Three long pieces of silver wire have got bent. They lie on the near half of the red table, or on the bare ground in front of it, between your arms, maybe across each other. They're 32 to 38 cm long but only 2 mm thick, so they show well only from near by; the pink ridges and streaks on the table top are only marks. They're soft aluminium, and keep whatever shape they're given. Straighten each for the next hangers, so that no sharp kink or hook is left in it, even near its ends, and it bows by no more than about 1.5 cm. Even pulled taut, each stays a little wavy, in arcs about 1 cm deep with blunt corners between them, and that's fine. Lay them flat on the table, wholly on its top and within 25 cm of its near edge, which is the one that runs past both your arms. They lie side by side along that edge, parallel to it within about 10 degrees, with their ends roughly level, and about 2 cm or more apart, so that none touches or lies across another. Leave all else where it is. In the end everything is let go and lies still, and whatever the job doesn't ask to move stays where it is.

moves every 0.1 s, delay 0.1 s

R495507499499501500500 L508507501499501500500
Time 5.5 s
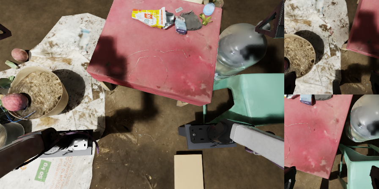C576 R588569306500588547600499502090 L412568299499587549600500504089

R489514498497503500500 L516514502497503500500
R483522497496505500492 L526522503495505500492
R479524498496507500492 L529524505496504500492
R479524498497509500495 L530525507496504501495
R487515500499509499500 L519517506
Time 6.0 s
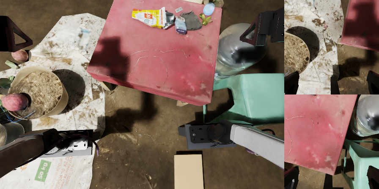C576 R580578304500592538600500500083 L423578299504591540600499494082

R488515501499509499494 L519517508499500501494
R486517501499510499494 L521520509498501501494
R481524499498510500500 L528527509496503501500
R486519499498508500500 L522521508497501501500
R487518501499509500494 L521521508498501501494
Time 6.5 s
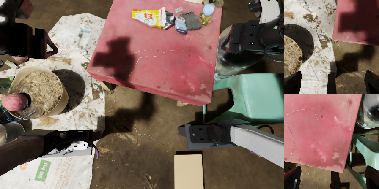C576 R573587302503595532600499493077 L434587300506594534599499486076

R485520502498510500494 L523521509498501501494
R479527501496510500500 L529527509496503502500
R485522501497508500500 L522522508497501501500
R486522501497509500494 L522522508497501501495
R485523501497509500494 L524522508498501501495
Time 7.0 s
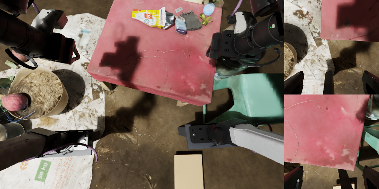C576 R566594302504596527599499487071 L443595301506596528598499480069

R479528500496509500500 L529527508496503502500
R484523500496508500500 L523523506496502502500
R485522500497509500494 L522523506497502502494
R483523500497509500494 L524523507497502502494
R479529498496509500500 L529529507496503502500
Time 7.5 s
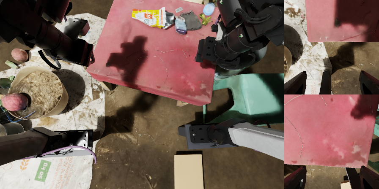C576 R558604301505598521598500478062 L454605303506597522597500474060

R484524498496507500500 L523524505496503502500
R485523499497508501493 L523522506497502502494
R482523499497508501493 L526521507497503502494
R477529497495508501500 L531526508496504502500
R482525496495507501500 L526519509498503501500
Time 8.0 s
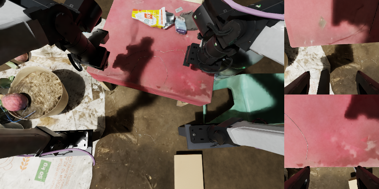C576 R550614300506599515596498471055 L465617303504599513594501466055

R482525496495508502494 L526516510498502501494
R481525496495508503494 L529516510498503500494
R476529495494508503500 L535521511497504501500
R482525494494506502500 L527519506497504501500
R481525494495507502494 L527520505496503501494
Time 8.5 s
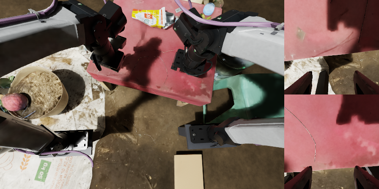C576 R542624300504600508593499464050 L476626306502600507592501460049

R480525494495507502494 L528520506496503501494
R477530493494508502500 L533523507495504502500
R483525493494506501500 L526520503496504502500
R487525494495506501500 L520520500496503502500
R490523495496505501500 L514519500497501501500
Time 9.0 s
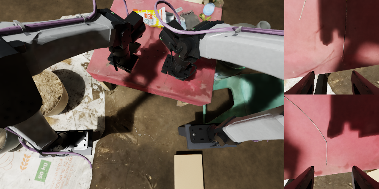C576 R536632299502600503591499458045 L486634308500600504589501454044

R491525494496504501500 L513519502497501501500
R492523494496503500500 L511519501497501501500
R495516494497502500500 L509512501
R497514495 L507510501
R500513495 L504509502
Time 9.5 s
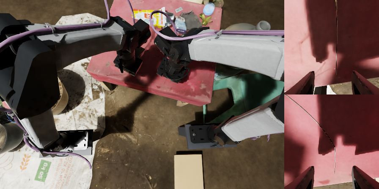C576 R532639299500600501589501454045 L489641308499600501588501452044

R501515494 L503511501
R502514494497500498500 L502511500
R502513494 L500512498
R502513494 L499513497
R502514493 L498515496
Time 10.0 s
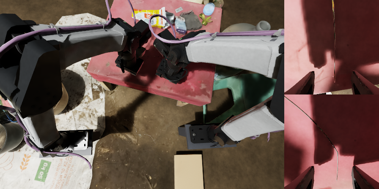C576 R532642299500600501589501454045 L491643309500600503588501452044

R503512493 L497515495497499502500
R502509493 L497513494497499502500
R502506493 L497510494497499502500
R502505493 L497508494497499502500
R503506493497500498500 L497507494497499502500
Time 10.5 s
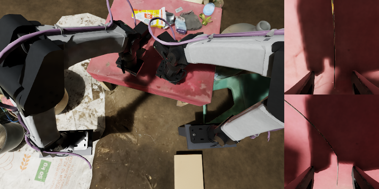C576 R532644299500600501589501454045 L491645310500600503588501452044

R503505492497500498500 L497507494497499502500
R503505493 L497507494497500502500
R502505493 L498505495
R502505494 L498504496
R502505494 L498504496
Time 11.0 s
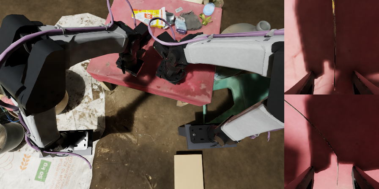C576 R532644299500600502589500454045 L491645309500600502588501453044

R503505495 L499504496
R503505495 L499504496
R503505495 L498504496
R503505495 L499504496
R503505495 L498504496
R503505495 L498504496
R503505495 L499504496
R503505495 L499504496
R502503496498500499494 L499503497499500501494
R502502497498500499494 L499502498499500501494
R501502498498500500466 L499502498499500501467
R500502498498500500469 L498502499499500501470
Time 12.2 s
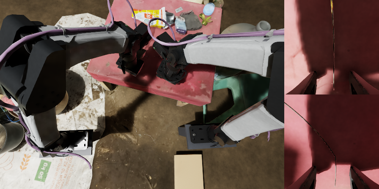C576 R532644299501600501589499454032 L491645309500600502588501453031

R500500499499500500484 L499502499499500501484
R500499500 L498502500
L498502500
L498502500
R500499500499499500491 L498502500499500501492
R500499500499499500491 L498502500499500501492
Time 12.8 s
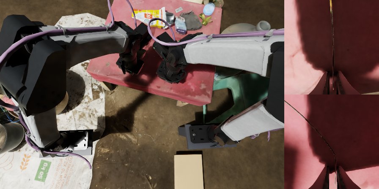C576 R532644298501600500589499454001 L491645309500600501588501453001

L498502500
L498502500
L498502500
R500493500 L498496500
R501487500500498500499 L498490500
R504483500500492500499 L494486502499505501499
R507480500500487500499 L490482503499509501499
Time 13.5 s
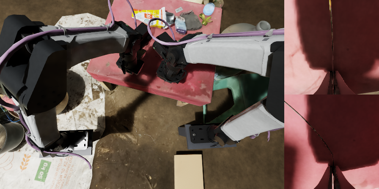C576 R532644298501600499589498455002 L491645308499600500588501453001

R510480502501481501499 L487482507500515500499
R511481503502477502499 L486483510501518499499
R511482506503474503499 L484483513502520499499
R511483506504472504499 L482483514503521499499
R510484506504471504499 L482482513503522499499
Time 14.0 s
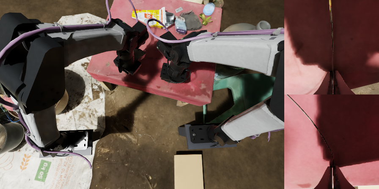C576 R537642295504600494597495477001 L487645308498600496579499438001

R509485507504471504499 L482482513503523499499
R508485508505471504499 L482482512504523500499
R508485508505471504499 L481482512504523500499
R508485507505471504499 L481482512504523500499
R508485508505471504499 L481481512504523500499
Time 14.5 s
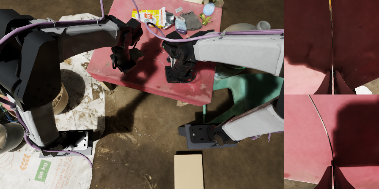C576 R542642294504600493599497513001 L483645310499600495558497419001

R508486508505471504499 L481481512504523500499
R508486508505471504499 L481481512505523501499
R508486508505471503499 L482481512505523501499
R507486508505471503499 L482481512505523501499
R507486508505470503499 L483480512505523501499
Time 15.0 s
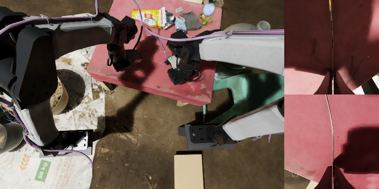C576 R545641294504600493591499542002 L479645312499600494538495408001

R507487508505471503499 L483480512505522501499
R507487508505471502499 L484480512505522501499
R506487508505471502499 L485480512505522501499
R505487508505471502499 L486479512505523501499
R505487508505471502499 L487479512505523500499
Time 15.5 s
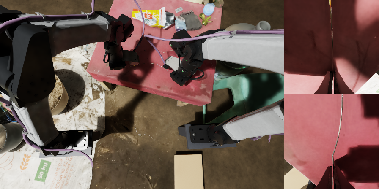C576 R547641295505600493569502573002 L475645314497600495511495401001

R507487508505471502499 L486479512505523500499
R509487507505471502499 L485479513505523500499
R510488507505474501499 L485479512505520500499
R510488506506478501499 L485479512506517500499
R510488506506482501499 L485478513506515500499
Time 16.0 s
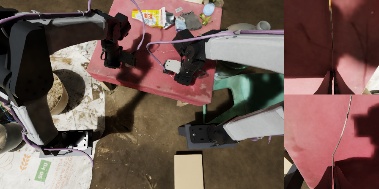C576 R550640295505600493544504590002 L472645315496600495489494401001

R511488506506485501499 L485478513506513500499
R511489507505487500499 L484478514507511500499
R512490505505488499499 L483478515507510500499
R512491504504491499499 L484478514507506500499
R511490503504495498499 L485478513506504501499
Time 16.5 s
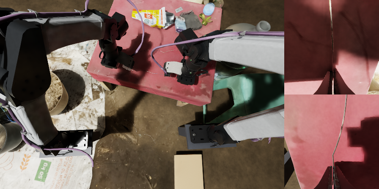C576 R551640295502600496526503597001 L471645315497600495473495404001

R512490503504498498499 L485478513507501501499
R512490502504499497499 L485478512507500502499
R512490502504500497499 L485478512507500502499
R512490502504500497499 L485478512506500502499
R511492501503501496499 L485479511506499502499
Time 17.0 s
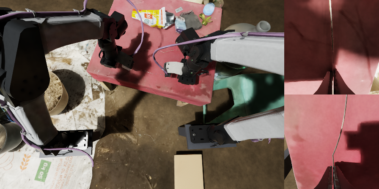C576 R550638297500600499523501597001 L471643317499600497471497404001

R512497498500501495499 L486485508504499503499
R512501495498501494499 L488493504502499504499
R513503492496501494499 L489499502501499505499
R513502492496501494499 L490500502500499505499
R513502492496501494499 L490500502500499505499
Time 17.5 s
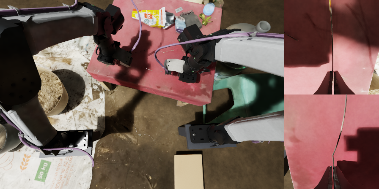C576 R550637298499600503523497597002 L470640318501600500471500404001

R513502492496501494499 L490500502501499505499
R513503492496501494499 L490500502500499505499
R513502492496501494499 L490500502500499505499
R513502492496501494499 L490500502501499505499
R513502492496501494499 L490500502501499505499
R513502492496501494499 L490500502500499505499
R513502492496501494499 L490500502501499505499
R515509491496501494499 L488504502501499505499
R517516490496501494499 L486508503501499505499
R516518490496502494499 L486511502500499505499
R515517490495502493499 L485513501500499505499
R515515490495501493499 L484512501500498506499
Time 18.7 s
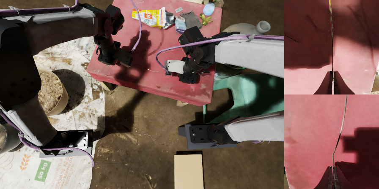C576 R550639299498600504523496597002 L471641318502600501470502405001

R515514490494501493499 L484513501500498506499
R510513490495501494499 L490513501499498505499
R505513491495502495499 L494514499499498504499
R501513492495502495499 L499515498498498504499
R497512493495501496499 L503516497498498503499
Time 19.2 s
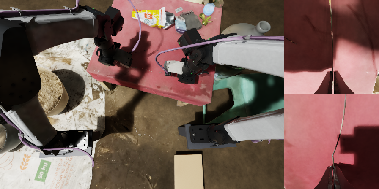C576 R550641299498600504523496597002 L470642318502600501470502405001

R497510493496501497515 L503515498498498503515
R498507495496501498515 L503514499499498502515
R498504497497501498511 L504512499499498502511
R489503502499501503500 L514512496498499497500
R483503506501501506500 L520513493497500495500
